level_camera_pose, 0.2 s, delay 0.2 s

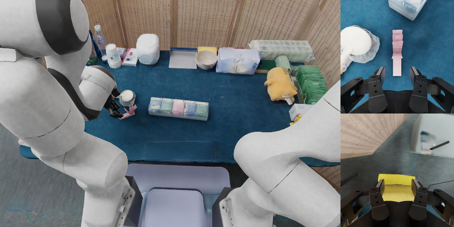R 820 773 482, 2 100 -2, -1 -2 -100, 50. L -245 794 570, 31 94 14, 42 0 -91, 45. Camera 854, -1 82 57, 100 1 0
R705693370502600498499498400050 L439699392531594514542500409045

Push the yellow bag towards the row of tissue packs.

R705693372500600500499500400050 L439699392530594514542500409045
